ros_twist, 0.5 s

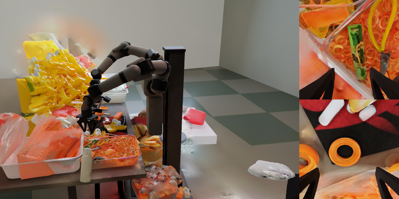R 424 -111 71, 1 1 -100, 31 95 1, 77. L 436 332 132, 0 0 -100, -82 57 0, 48. Base. Camera 282 1784 833, -12 -93 -34, -99 12 0

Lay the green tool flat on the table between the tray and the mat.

right_twist: {linear: {x: -0.003, y: 0.007, z: -0.018}, angular: {x: 0.00, y: 0.01, z: 0.00}}
right_gripper: {position: 0.077}
left_twist: {linear: {x: 0.004, y: 0.026, z: -0.035}, angular: {x: 0.00, y: 0.00, z: 0.16}}
left_gripper: {position: 0.047}
cmd_vel: {linear: {x: 0.000, y: 0.000}, angular: {z: 0.000}}
